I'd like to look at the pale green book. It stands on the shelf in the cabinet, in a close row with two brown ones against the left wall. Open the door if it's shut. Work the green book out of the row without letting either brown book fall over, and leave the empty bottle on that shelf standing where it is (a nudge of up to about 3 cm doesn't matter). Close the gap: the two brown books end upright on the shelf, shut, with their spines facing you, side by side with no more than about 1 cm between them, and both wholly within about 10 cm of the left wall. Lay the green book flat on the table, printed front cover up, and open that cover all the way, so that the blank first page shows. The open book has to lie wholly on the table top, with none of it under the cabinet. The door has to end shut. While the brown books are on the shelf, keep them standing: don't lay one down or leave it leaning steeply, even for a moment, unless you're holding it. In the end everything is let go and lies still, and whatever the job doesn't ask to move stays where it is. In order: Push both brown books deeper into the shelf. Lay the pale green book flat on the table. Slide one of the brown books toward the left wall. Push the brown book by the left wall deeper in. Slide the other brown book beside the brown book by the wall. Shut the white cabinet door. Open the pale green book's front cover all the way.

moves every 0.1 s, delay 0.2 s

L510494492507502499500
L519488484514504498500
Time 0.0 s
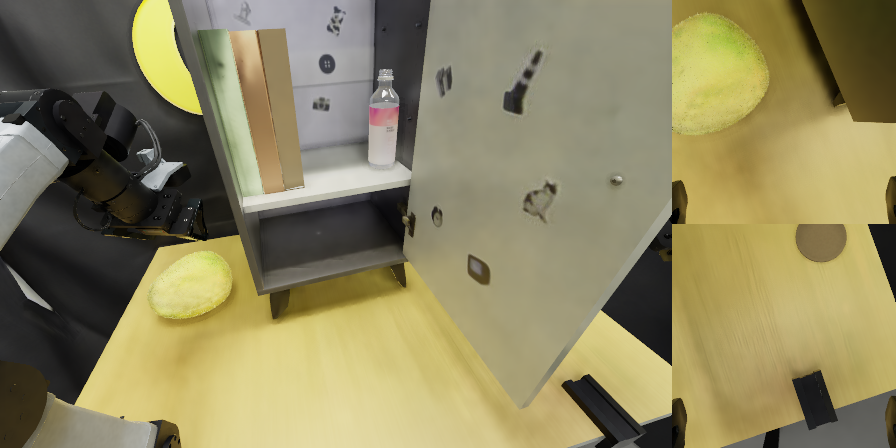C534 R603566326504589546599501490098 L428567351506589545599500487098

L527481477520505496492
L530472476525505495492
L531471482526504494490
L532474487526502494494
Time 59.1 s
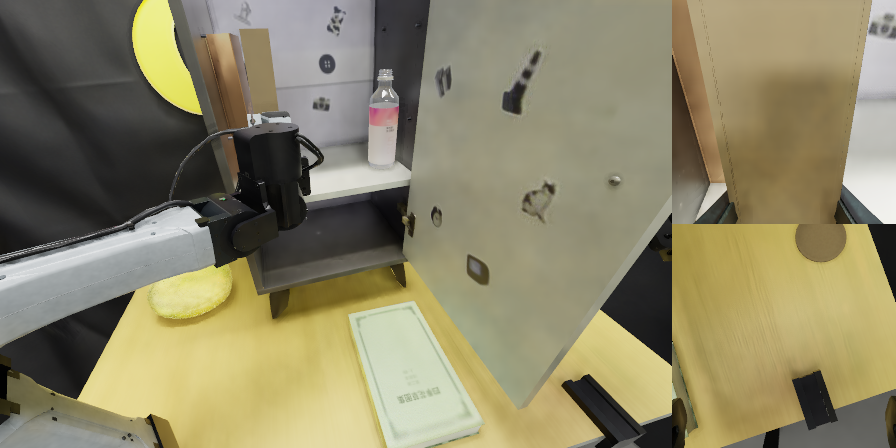C534 R603566326504589546599501490098 L471543375476504597597504524040

L482493514503497499490
L485493515503498499490
L486493517502497499490
L487493517502497500490
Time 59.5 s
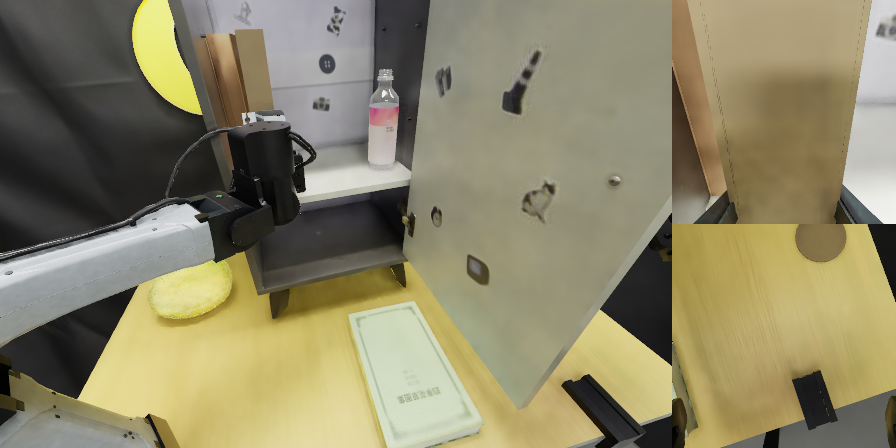C534 R603566326504589546599501490098 L468543379476503597597503524040

L487493517
L487493516502498500490
L488493516
L488493516502499500490
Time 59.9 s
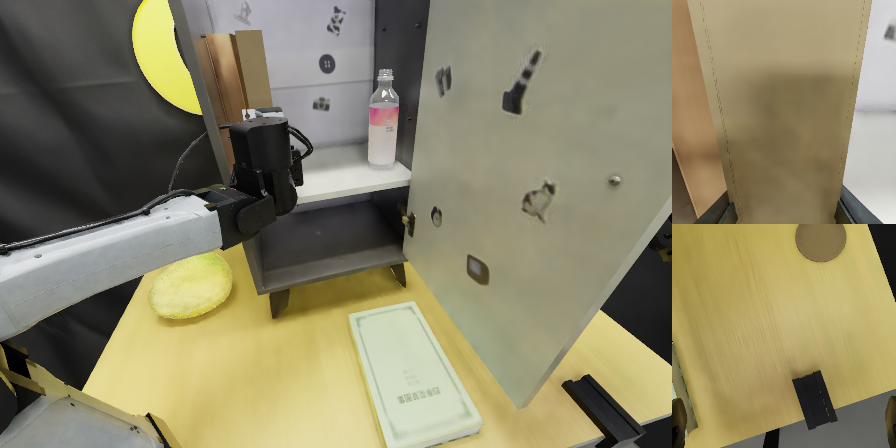C534 R603566326504589546599501490098 L467543385476503597597503524040

L488494516
L490493510
L492494505
L493494500502499500517
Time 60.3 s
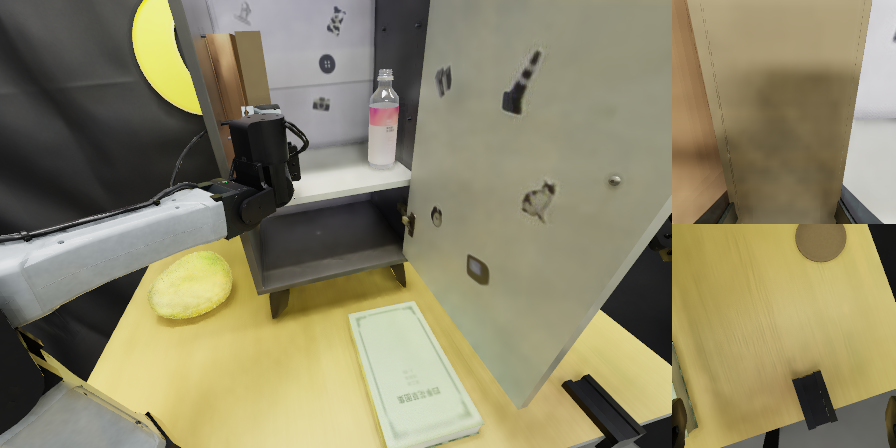C534 R603566326504589546599501490098 L465543391477504597597502523040

L493494499502498500517
L493494499502498500516
L488494498502495500500
L488494498501495500500
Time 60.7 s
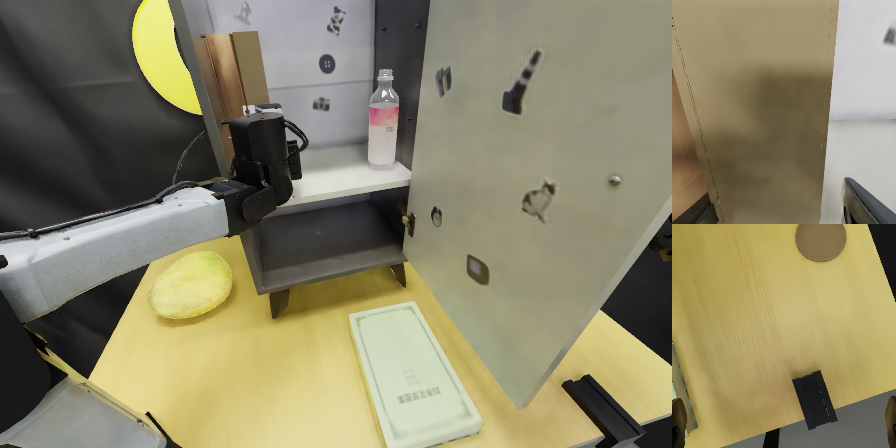C534 R603566326504589546599501490098 L467543392480503598598502520055

L488494498502495500500
L491495486502495500500
L495495475502495499500
L498495464501495499500
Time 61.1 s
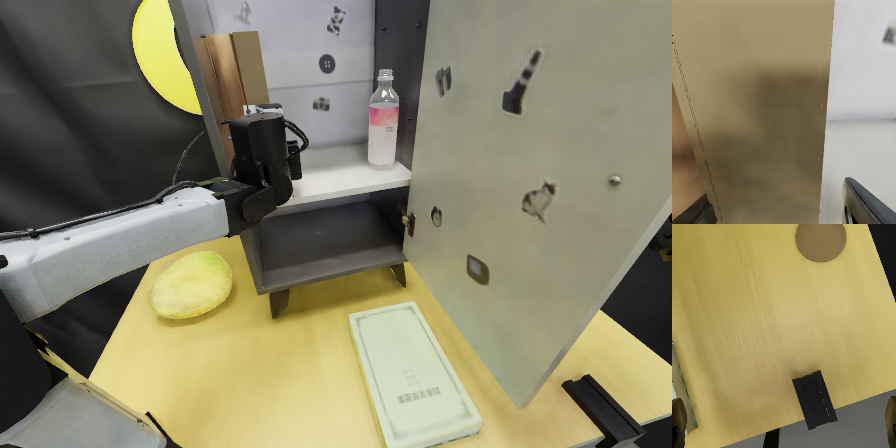C534 R603566326504589546599501490098 L467543392480503598598503520055

L500496456501496499500
L511502459
L516510466497503502500
L516514474496504503500
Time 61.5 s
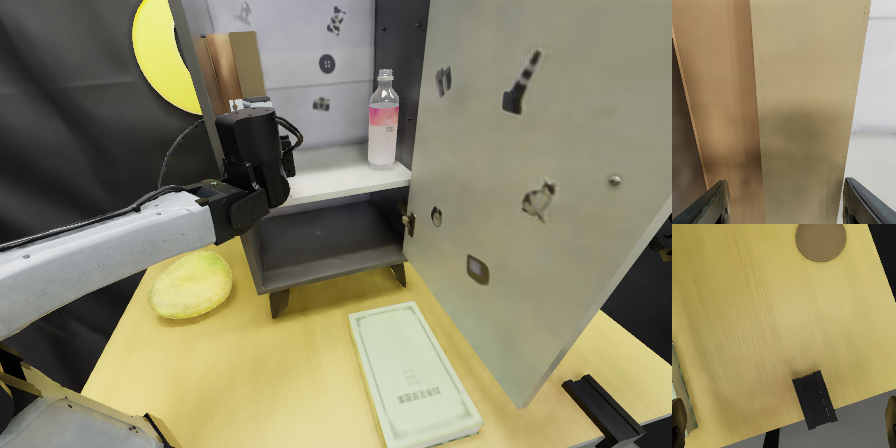C534 R603566326504589546599501490098 L464537381472499596596499528056

L515515483495504503500
L514515484495505503500
L516515486495506503500
L517515485495507503500
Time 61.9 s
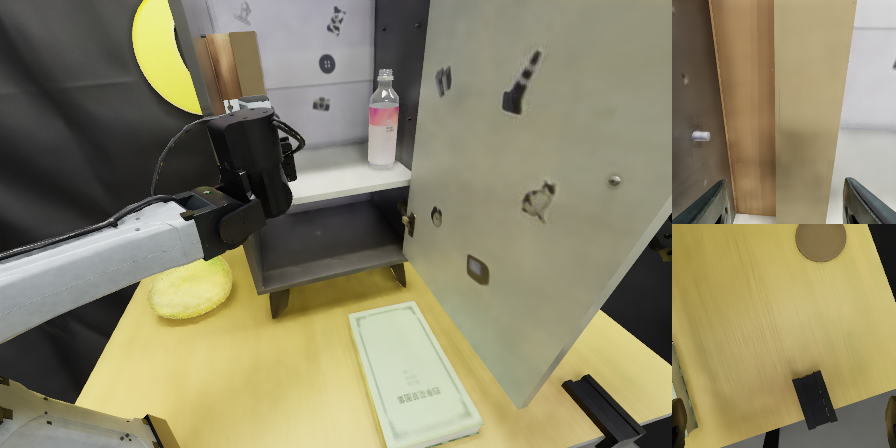C534 R603566326504589546599501490098 L464536375470498595595498530056

L518517486495507504500
L519519488495508504500
L520519489494508505500
L520518489495508505500
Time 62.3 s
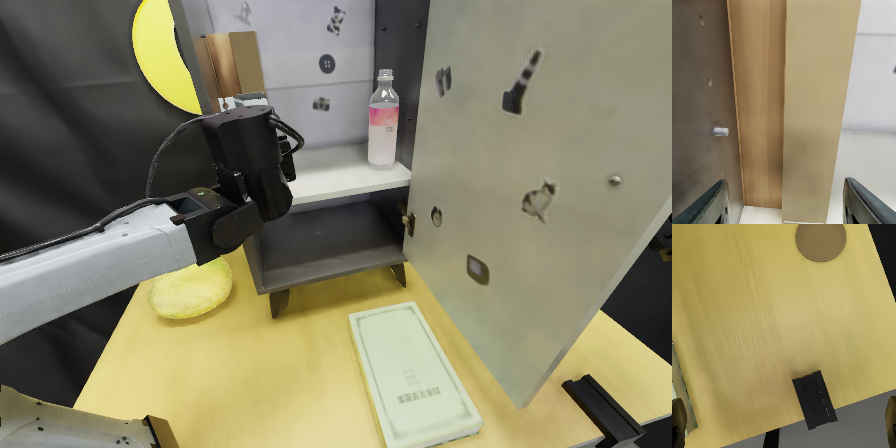C534 R603566326504589546599501490098 L464535371469498595595497531056

L519517491495508504500
L518517493495508504500
L517517496495508504500
L517518497495508505500
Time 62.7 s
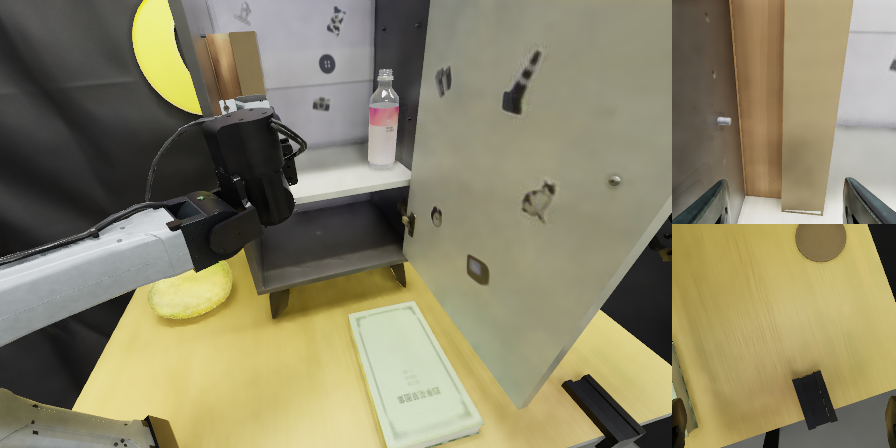C534 R603566326504589546599501490098 L465535369469498595595497531056

L518518497495509505500
L518518497495509505500
L515515498495508504500
L511509499497506502500
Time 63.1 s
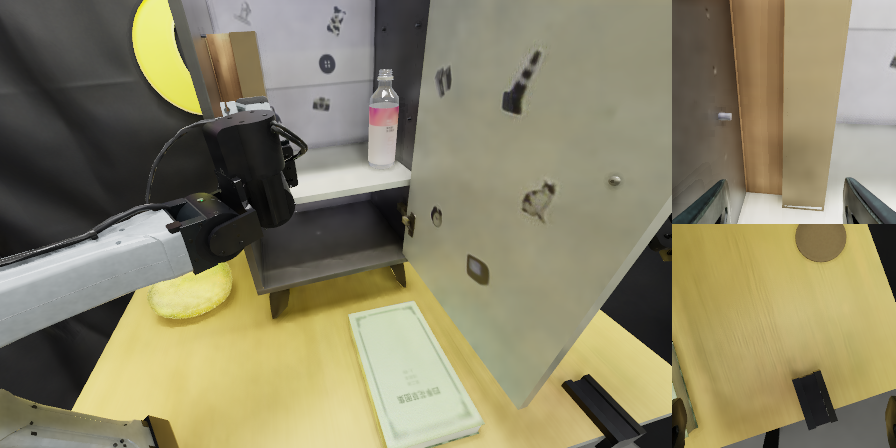C534 R603566326504589546599501490098 L466537368471499596596500529056

L506505500499504501500
L504502500
hold
L501498500
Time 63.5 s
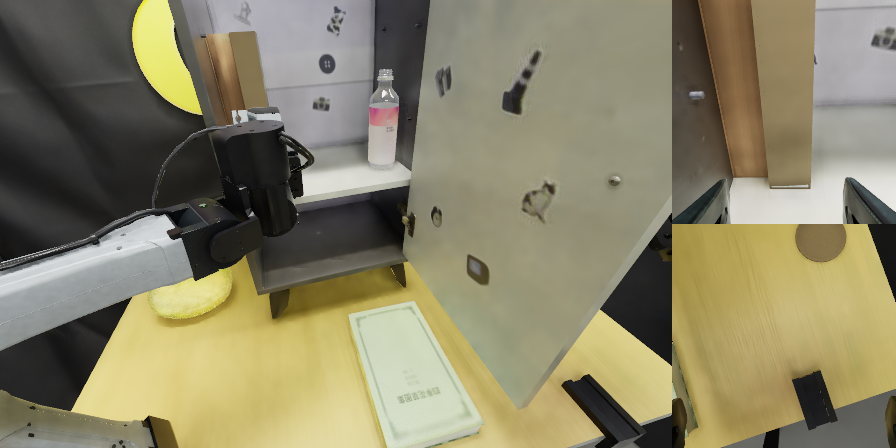C534 R603566326504589546599501490098 L469540368476502597597504524056

L500497500
L499497500
L499498500
L499498500
hold
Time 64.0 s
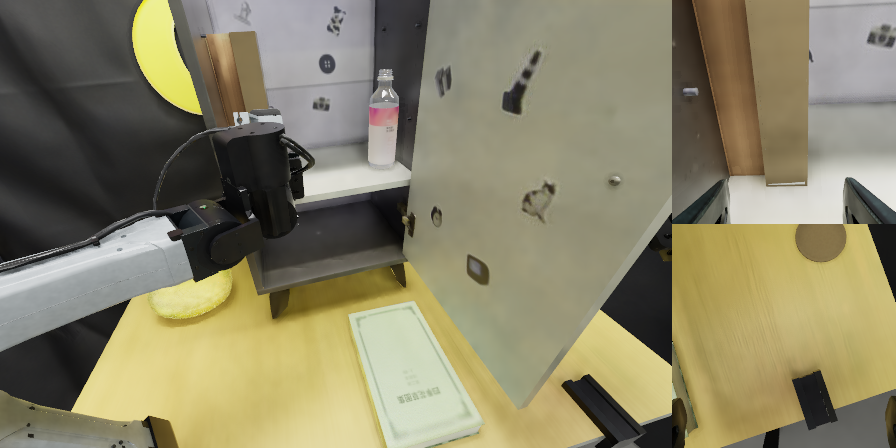C534 R603566326504589546599501490098 L469540368476501597597503523056

hold
hold
hold
hold
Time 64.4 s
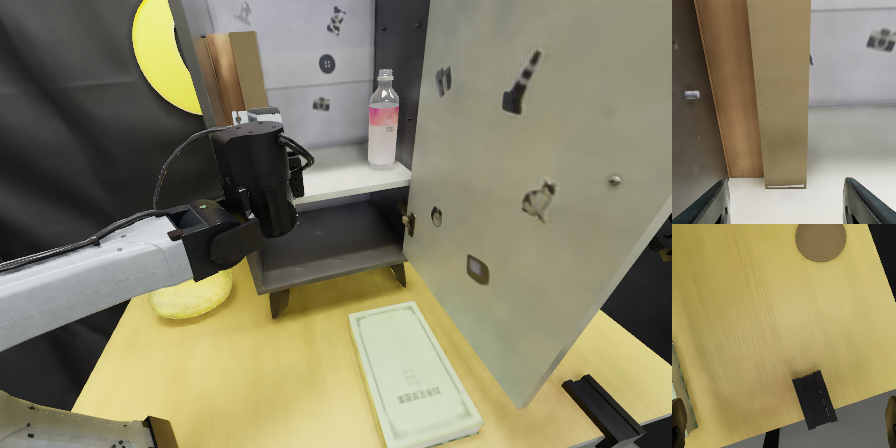C534 R603566326504589546599501490098 L469540368476501597597502523056

R490502503503496505486 L503500486
R480505507505491510486 L506500472
R471506509508487514478 L505505461496503500500
R467503511511484516486 L498509459492505501500
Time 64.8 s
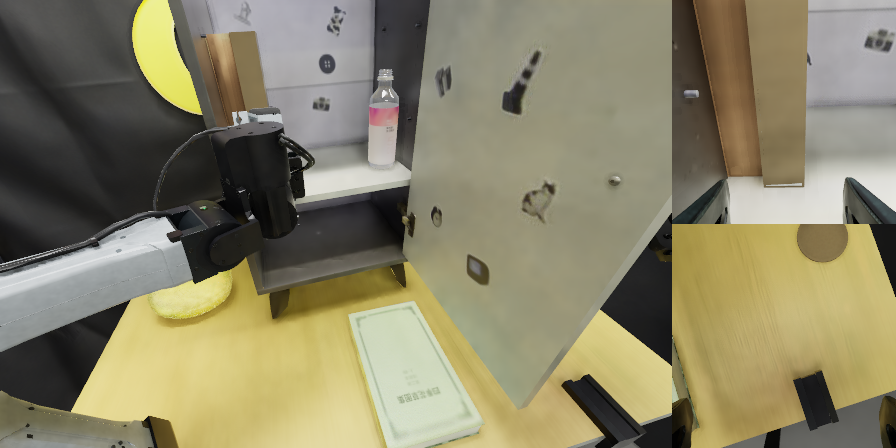C534 R602567326500589546600504492085 L472540365479501598598502521056

R465498511513483517479 L490517465487509503500
R465495510515483517486 L488524471484513505500
R464493509515483517478 L489529477481516507500
R464492507515483517485 L492531480480519507500
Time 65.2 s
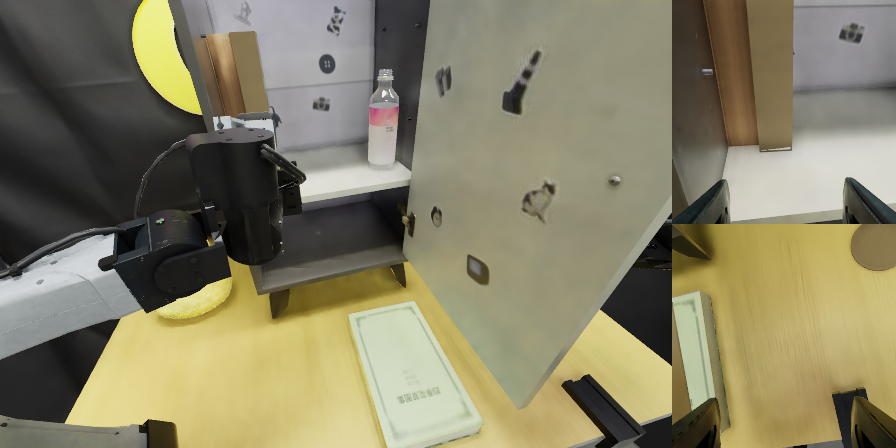C534 R593570328480583552598520505058 L470540353488507599599502512056

R465490506516482517479 L494531481479521507500
R466489504516482517486 L494529480479522506500
R467488502516482517479 L493527480479523505500
R467486500517482517485 L494526478479524504500
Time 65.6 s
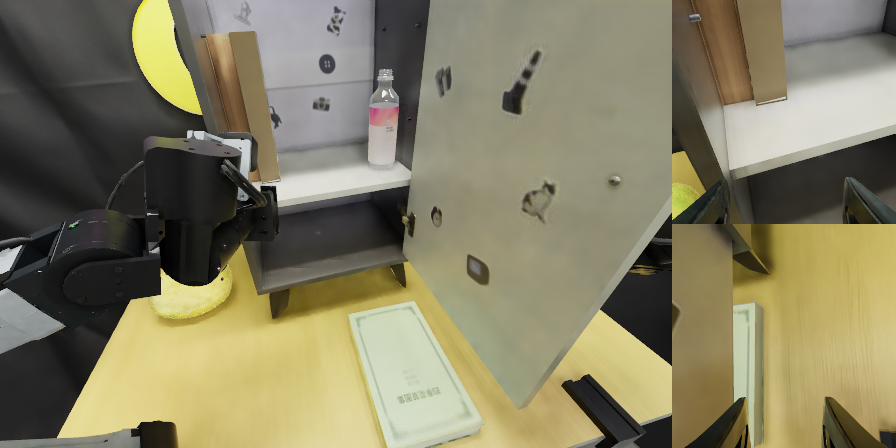C534 R584571330460572556592534522030 L467548347506524597599507492056

R468485497517482517483 L494527477479524504500
R469483495518482518490 L496527476478525504500
R471481493518483518490 L491528476477523505500
R472481491518483518500 L486527475477522504500
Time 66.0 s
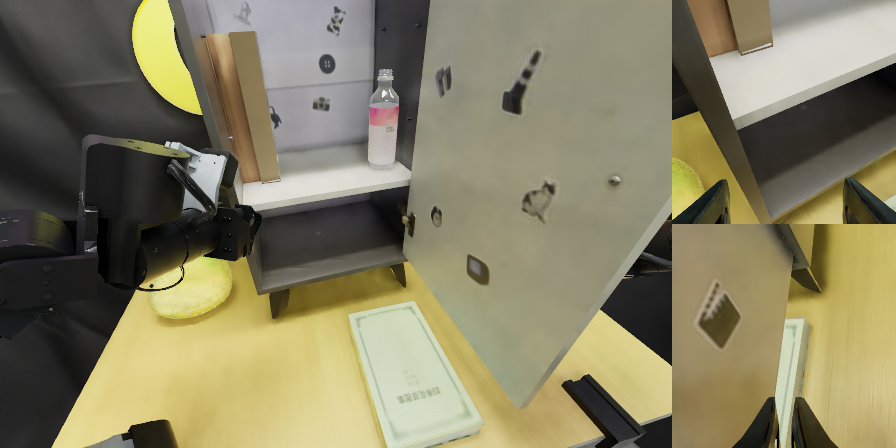C534 R576569330441557557581544539003 L461555341523542588596505473056

R473480489518483517500 L480527478478516504500
R475480487519483517500 L478525480480512504500
R477480484519483517500 L477520484483507503500
R479480482519483518500 L474517489485502503500
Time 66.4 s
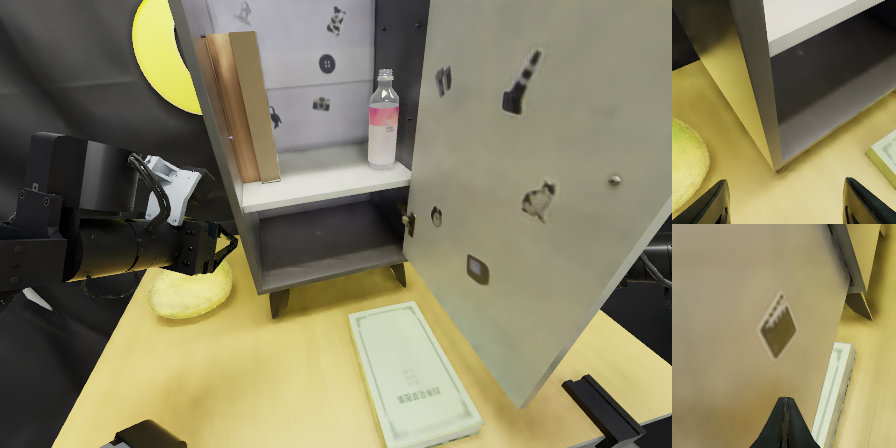C534 R568567327426539555567549556000 L450563338526560576594502466056

R474482484515487513500 L472516493486498503500
R469485485511491509500 L469515495487496503500
R470487488507495506500 L482509496491499502500
R476486493504498504500 L494504496495502501500
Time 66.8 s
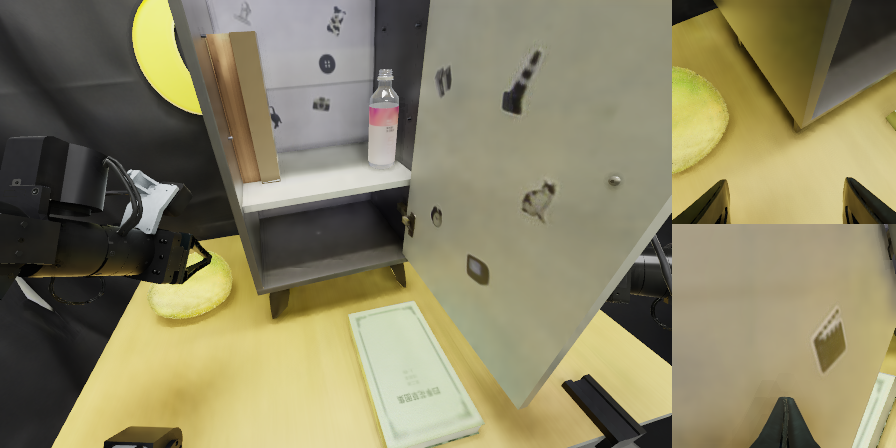C534 R562565323416523550554549568000 L438568336518571568596501474056

R480491500500503503500 L504499496498505500500
R476495500498504503500 L504496497499504500500
R470498499497507503500 L503496498
R467496500497509504500 L503495498
